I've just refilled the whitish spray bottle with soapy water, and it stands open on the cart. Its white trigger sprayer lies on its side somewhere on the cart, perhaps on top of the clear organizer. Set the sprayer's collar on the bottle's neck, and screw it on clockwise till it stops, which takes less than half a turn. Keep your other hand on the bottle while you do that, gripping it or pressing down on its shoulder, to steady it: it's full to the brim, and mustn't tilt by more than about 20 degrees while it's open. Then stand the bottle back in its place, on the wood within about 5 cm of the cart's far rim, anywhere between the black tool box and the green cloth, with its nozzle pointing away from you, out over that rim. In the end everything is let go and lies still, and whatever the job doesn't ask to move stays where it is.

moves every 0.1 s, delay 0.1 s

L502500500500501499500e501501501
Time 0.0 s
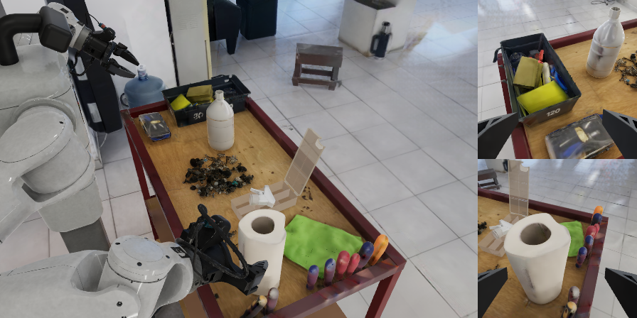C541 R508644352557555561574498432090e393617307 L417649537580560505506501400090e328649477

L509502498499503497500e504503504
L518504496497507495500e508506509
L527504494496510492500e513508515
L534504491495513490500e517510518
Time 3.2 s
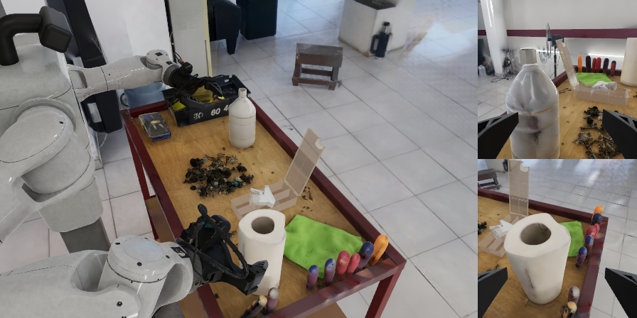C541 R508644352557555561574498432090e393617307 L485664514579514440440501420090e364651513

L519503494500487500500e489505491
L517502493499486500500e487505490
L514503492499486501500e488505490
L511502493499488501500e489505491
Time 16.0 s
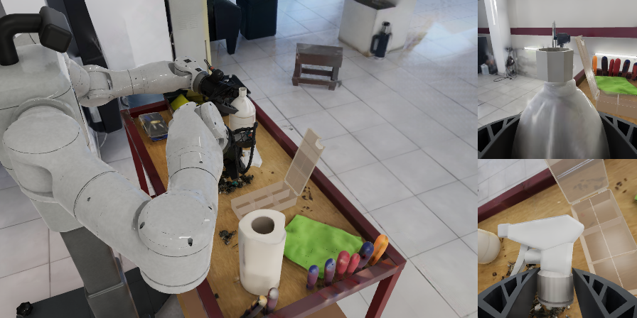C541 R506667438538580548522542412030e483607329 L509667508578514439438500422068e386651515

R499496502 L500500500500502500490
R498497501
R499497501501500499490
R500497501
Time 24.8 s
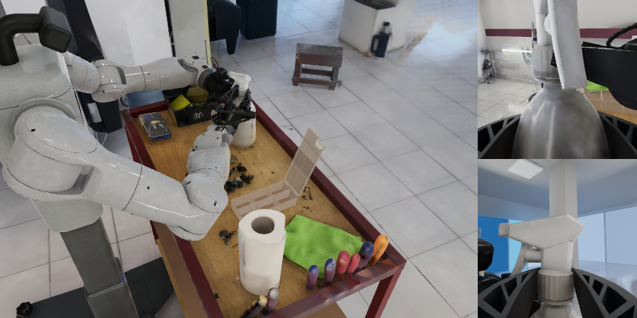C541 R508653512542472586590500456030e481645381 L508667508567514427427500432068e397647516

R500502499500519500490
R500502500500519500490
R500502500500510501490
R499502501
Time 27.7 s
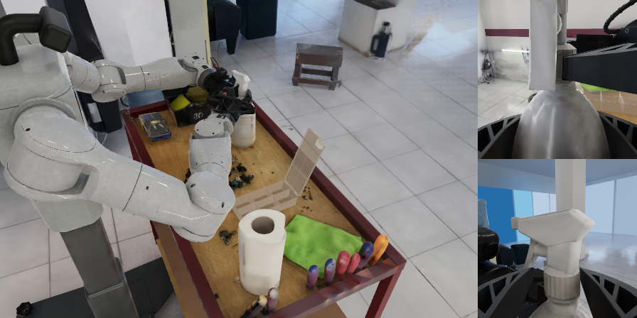C541 R506654513528497596596501472046e487637374 L508667508567513427427500432068e397647516

R503499499491485501500
R504499499491485501500
R504499499490485500500
R504499499490485500500
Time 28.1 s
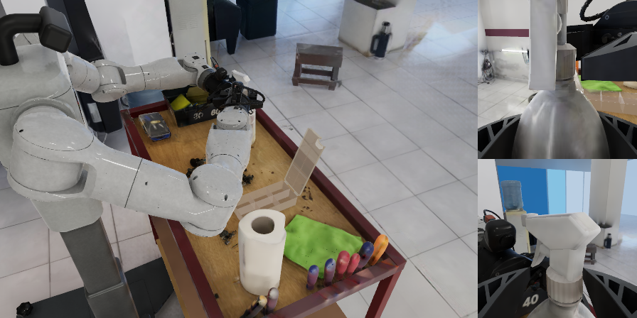C541 R505654513503511599600500496049e491629373 L508667508567513427427500432068e397647516

R504500499490485499500
R502502499490485499500
R502501500490485499500
R502501500490485498500
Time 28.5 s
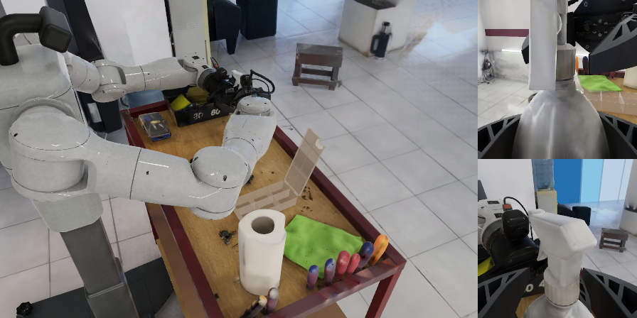C541 R505654512480526595598501520049e493621378 L508667508567513427427500432068e397647516

R503501501491485497500
R503502501491485496500
R503502501491485495500
R502501501491485495500
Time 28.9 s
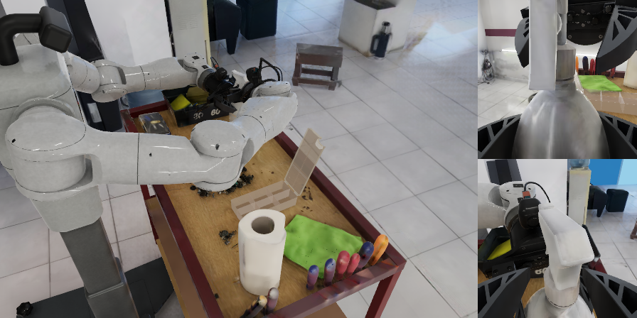C541 R505654512460539583590500543049e492615390 L508667508567513427427500432068e397647516

R502501502495492497500
R503500502
R501502499
R501502499
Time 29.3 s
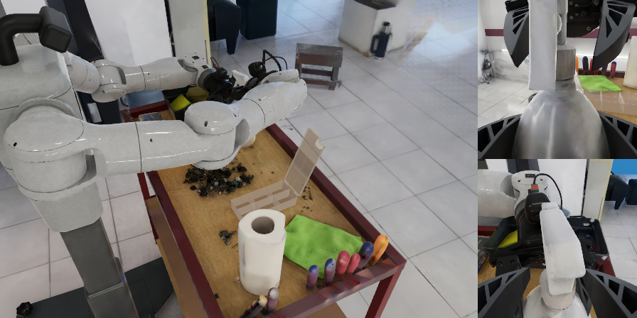C541 R505654512455543578587500550049e490612398 L508667508567513427427500432068e397647516

R501502499
hold
hold
hold
R499500500499500500460
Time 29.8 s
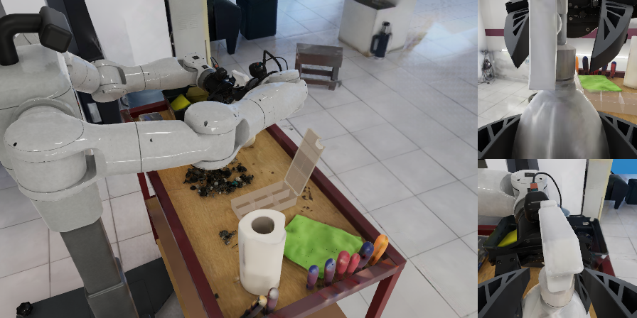C541 R506654512456544578587500550049e490612398 L508667508567513427427500432068e397647516

R500500500499500500460
R500499500500500500465
R499499500500500500471
R499500500500500500471
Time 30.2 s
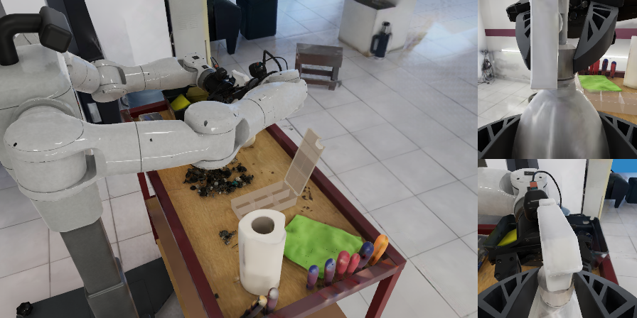C541 R506655512456544578587500549030e490612397 L508667508567513427427500432068e397647516

R499500500500500500471
R500500500500507500490
R500500501500514500490
R499499499500516500490
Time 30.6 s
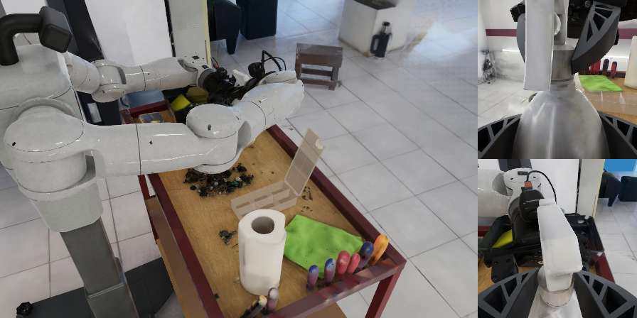C541 R506655513465544582592500540030e492612392 L509667508568513428427500432068e397647516

R499499499501516501490
R499499499501516501490
R499500499500516500490
R499500499500516500490
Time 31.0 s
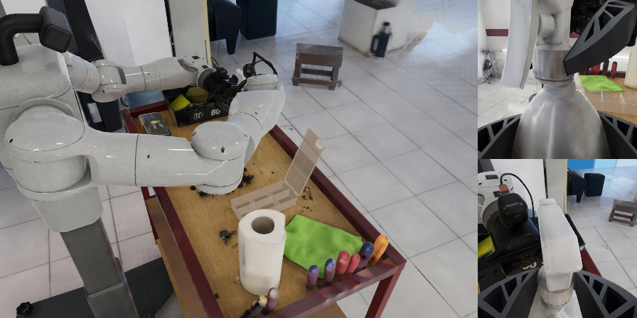C541 R507655513486544589599500516030e494614381 L509667508568513428427500432068e397647516

R499499499501516500490
R499499499501516500490
R499499499500516500490
R499499500500509500490
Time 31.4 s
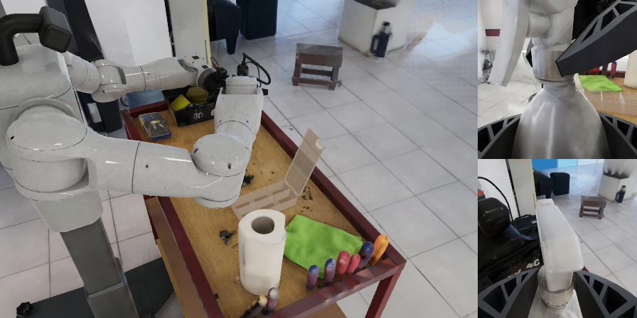C541 R507655513508544589600499491030e494617377 L508667508567513427427500432068e397647516

hold
hold
hold
L500500501500500500523
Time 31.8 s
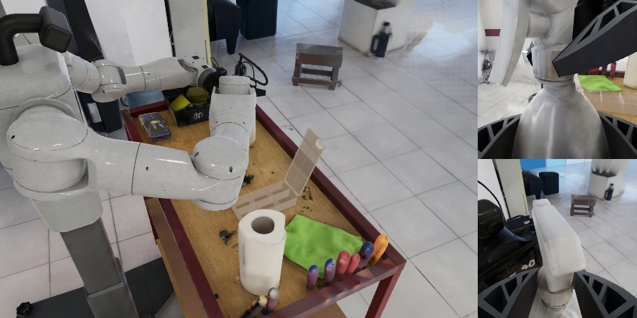C541 R507655512510544589599499490029e494618377 L508667508567513427427500432068e397647516

L499500502500500500523
L495499506500500500518
R500500500 L492497510
L491497513
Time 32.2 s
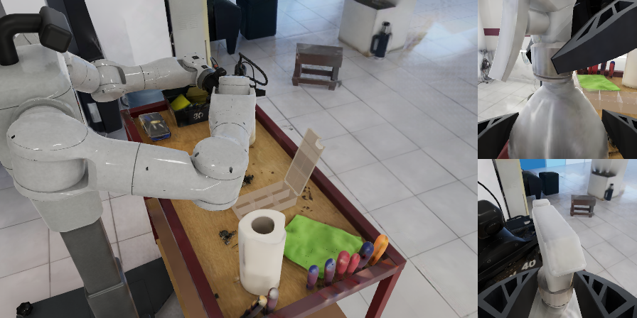C541 R507655512510544589599499490029e494619377 L507667509567514427426500433089e396646517

L492493512500498500500e487492510
R500499500 L492489510500497500500e483492511
L492492509502497500500
R501493500500506500490 L493491508501497500500
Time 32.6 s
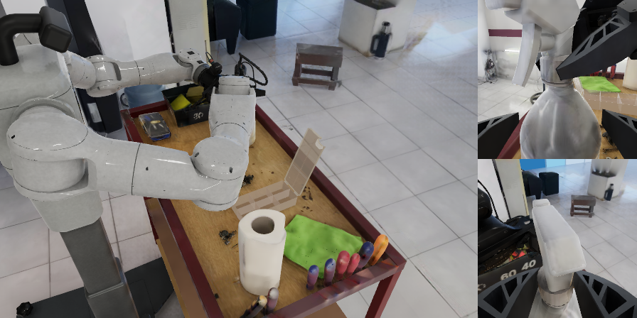C541 R507655512510544589599500490029e494619377 L504664513569514429428500430089e391644519

R502487499500512500490 L493489509500496500500
R500482500501512500490 L493489510500496500500
R500479502502512500490 L492490509500497500500
R502478502502513499490 L493488509501497499500
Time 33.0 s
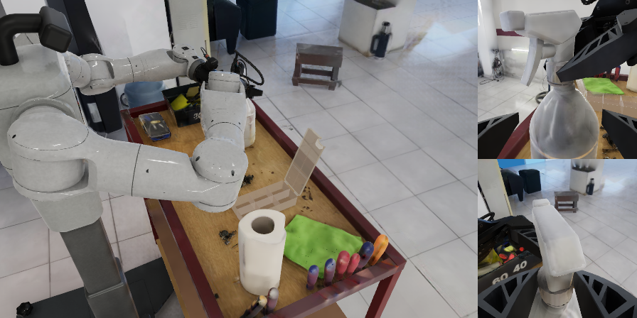C541 R508652511526546585596500471029e494620378 L501660516572514432432499427089e385644521

R502480501502512499490 L494489509501496499500
R502481500502512499490 L493489509500496500500
R503481499502513499490 L492489509500497500500e485491506
R502482499502512499490 L493489509501497499500e486491506
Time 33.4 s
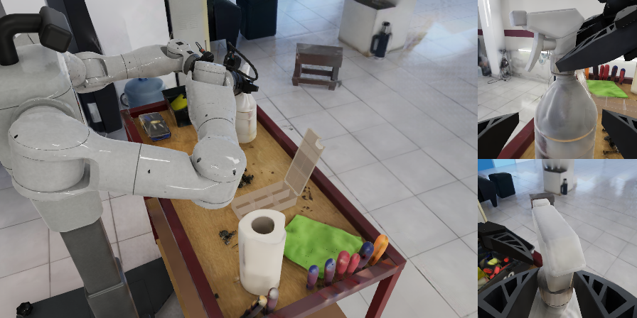C541 R509647510542546578588500453029e493622381 L499655519576513436435499424089e381642522

R501486502502506499490 L496495505
R500490503 L498498502
R502492502 L500498502
R503492501 L500498502
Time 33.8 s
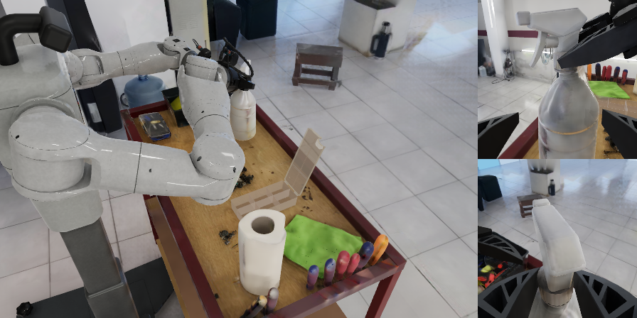C541 R509646510546545577586500449029e492622383 L498654519576514437436500423089e378641523

R503492501 L500498502
R503492501 L500498502
R503494501 L500498502
R502495501
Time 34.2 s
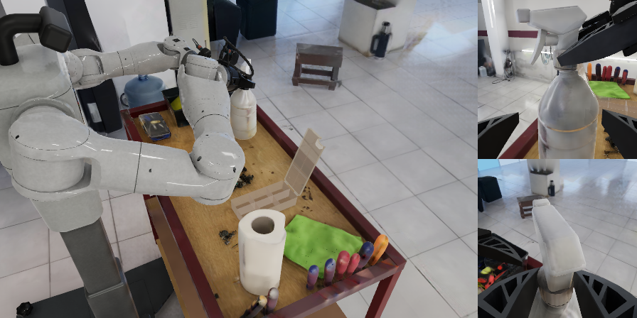C541 R509644510546545577586500449029e492622383 L498654520576514437436500423089e378641523

R501497500
hold
hold
hold
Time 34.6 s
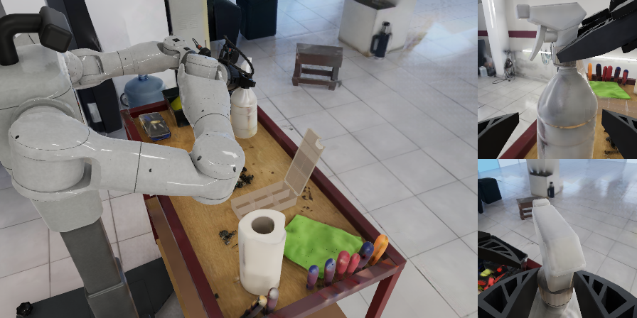C541 R509644510546544577586500448029e492621384 L498654520577514437437500423089e378641523

R501500500500501500490e500497501
R501501501501504501490e501491505
R503505501501508502490e502482509
R507509498500512502490e503473513
R516511489499517502490e502466514
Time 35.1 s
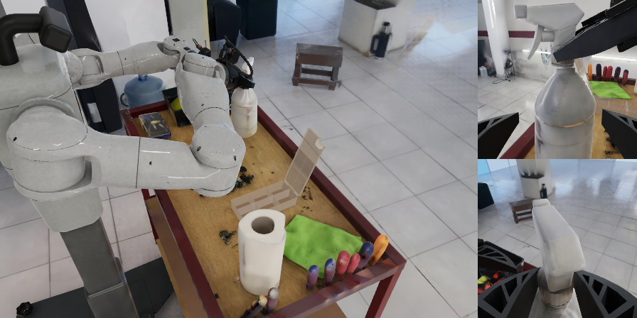C541 R511644510554544572579504439029e493615387 L498654520577514437437501423089e378641523

R525513478497521501490e500462514
R534513467496525499490e498460514
R540510457496528498490e496461513
R541505450497528497490e494463510
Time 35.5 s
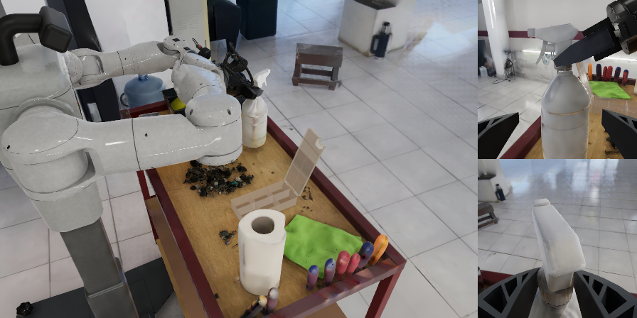C541 R523649497575547547551504414029e493600392 L498654520577514437437501423089e378641523

R537500450497526496490e494468508
R530497457497521496490e494475506
R519497472499513497490e496485503
R509498488499505498490e498494501
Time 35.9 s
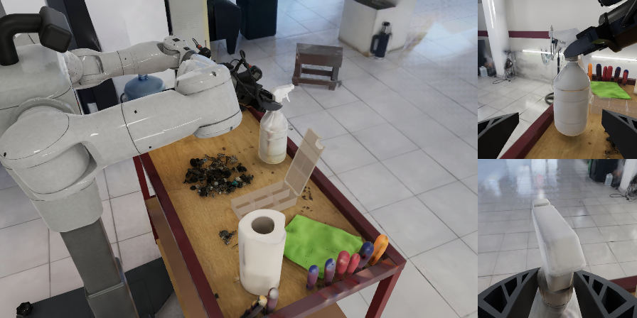C541 R535648481587544522524501403029e491590395 L498654520577514437437501423089e378641523

R504501496
R503501498
R503501497
R503501497
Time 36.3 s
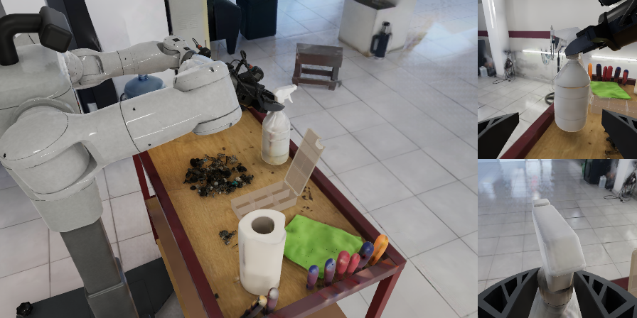C541 R535648481587544521524500403029e490589395 L498654520577514437437501423089e378641523

R503501497
R503501498
R502500498
hold
hold
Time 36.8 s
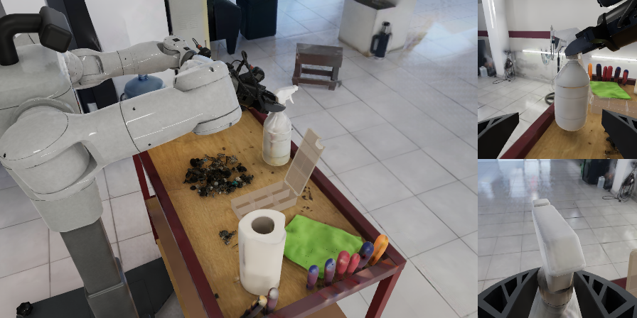C541 R536649480588544520523499403029e490589395 L498654520577514437437501423089e378641523

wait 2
R500503500
R500505500
R500507500
R500506501e496492506
R500505502e495489507
R501501502
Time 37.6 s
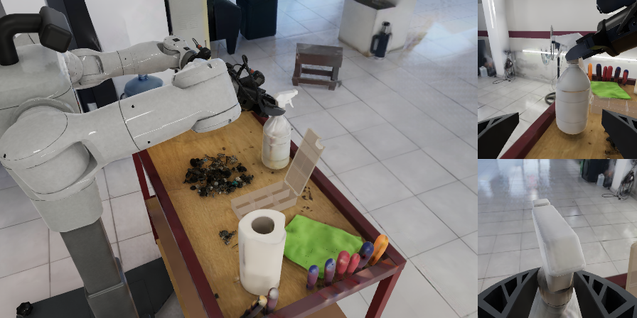C541 R535651480587544520523499403029e490588396 L498654520577514437437501423089e378641523

R501502501
R500503500
R500504501e496493505
R500504501e495492506
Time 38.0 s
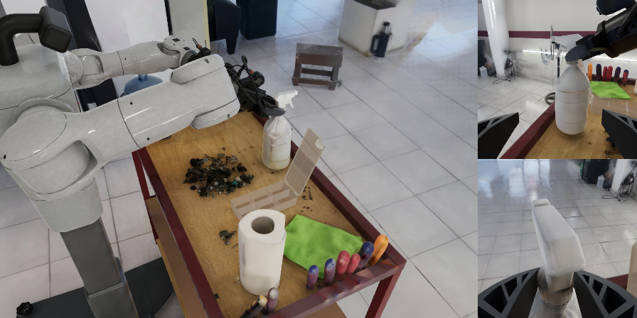C541 R535653480587545520523500403029e489586397 L498654520577514437437501423089e378641523

R501501501
R501502501
R500504501
R500505501
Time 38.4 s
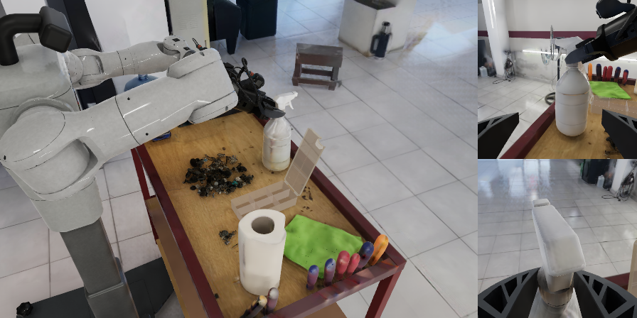C541 R535654480587544520523499403029e488585399 L498654520577514437437501423089e378641523

R500504501e496494506
R501503501e495492506
hold
hold
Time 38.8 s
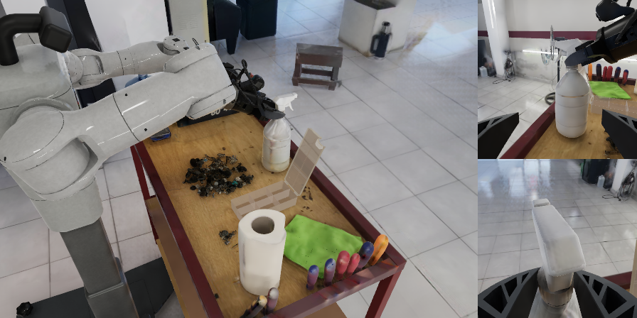C541 R536654480588544520523499403029e487584400 L498654520577514437437501423089e378641523

hold
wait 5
R499501500500500501524
R499501500500500501524
R499501500500500500519
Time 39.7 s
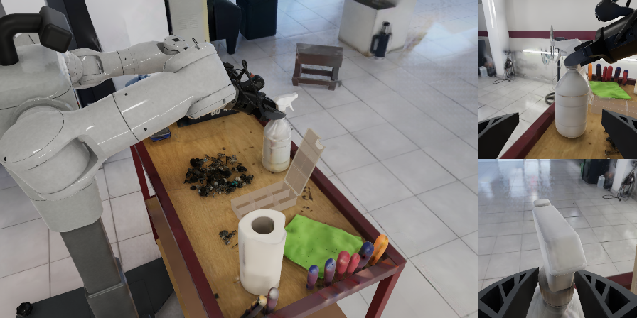C541 R536654480588544521523500403049e487583400 L498654520577514437437501423089e378641523

hold
hold
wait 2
R494498498
R489495497
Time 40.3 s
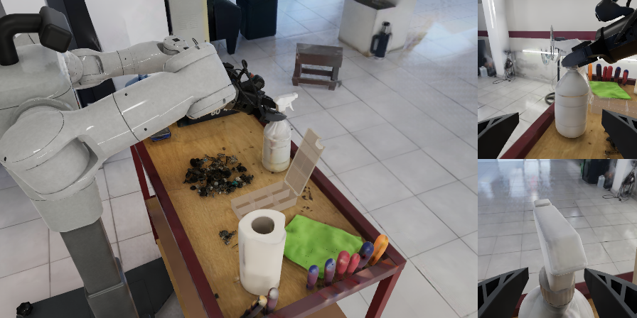C541 R535655480588544520523500403052e487583400 L498654520577514437437501423089e378641523

R490493499
R490493499500498500500
R490494499500496500500e496484497
R490494498501496500500e495483496
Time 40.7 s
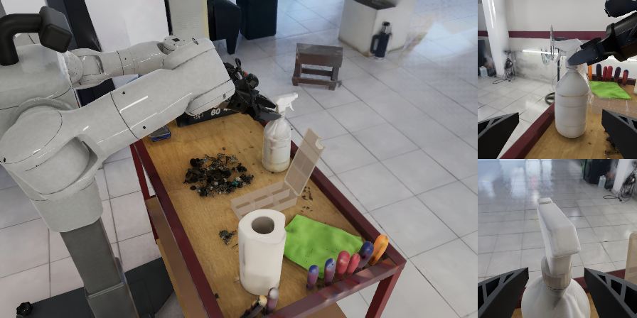C541 R530653479587544523525500403052e486580399 L498654520577514437437501423089e378641523

R495495499
R494494499500495500508
R491491498500493500508
R490489497500493500500
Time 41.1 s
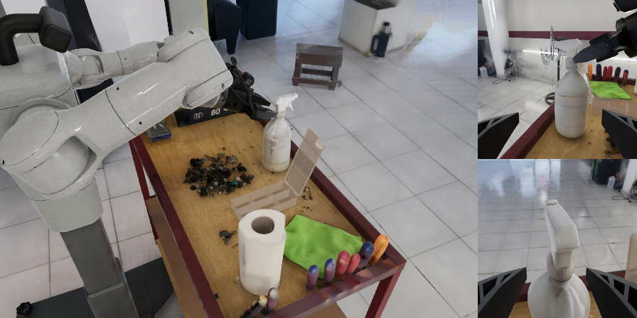C541 R527650478585544529532500405059e485576397 L498654520577514437437501423089e378641523

R494493499500495500500
R495491499500495500507
R492489499500493500506e498487488
R492486499501493500500e497486486
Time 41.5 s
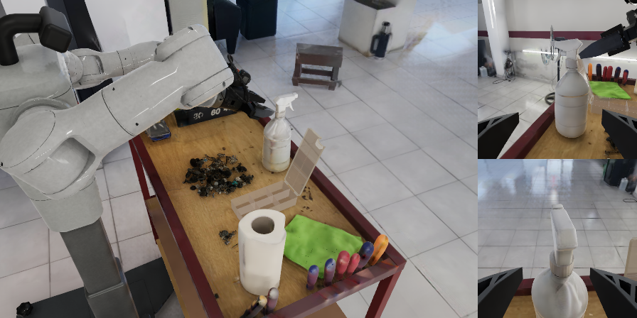C541 R524646478582544536540500409065e486572392 L498654520577514437437501423089e378641523

R495491498500495500500
R498496499
hold
hold
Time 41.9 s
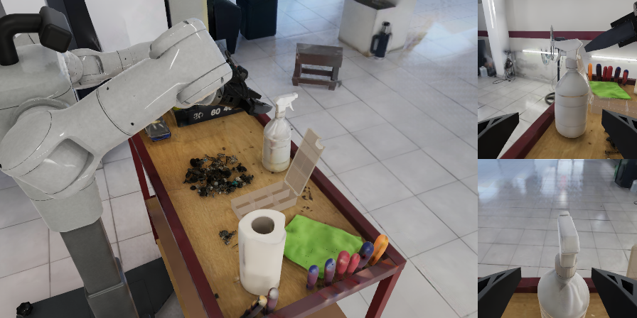C541 R523644478581544540544500410065e485569389 L498654520577514437437501423089e378641523

hold
hold
hold
hold
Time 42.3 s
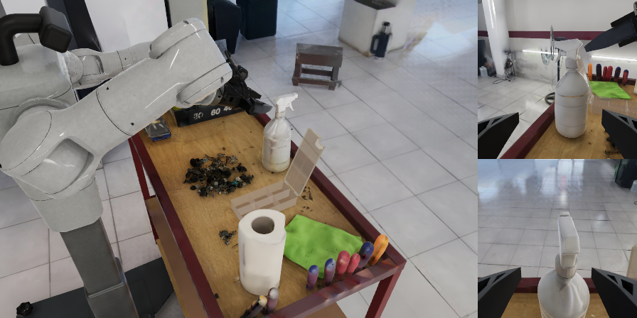C541 R523644478580544540544500410065e485569389 L498654520577514437437501423089e378641523

hold
hold
hold
hold
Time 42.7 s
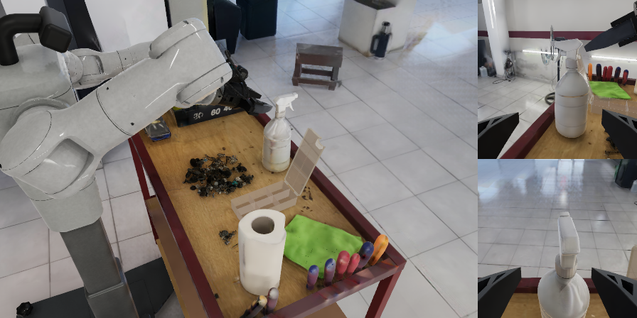C541 R523644478580544540544500410065e485569389 L498654520577514437437501423089e378641523

hold
hold
hold
hold
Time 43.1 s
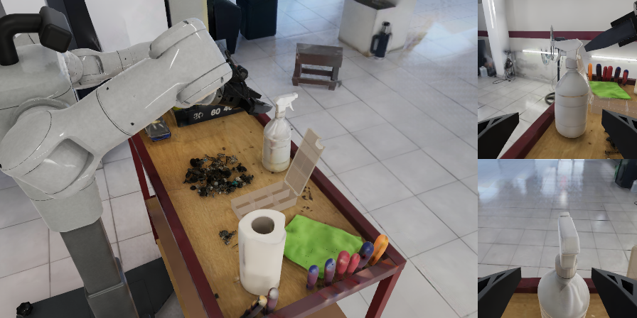C541 R523644478580544540544500410065e485569389 L498654520577514437437501423089e378641523

done
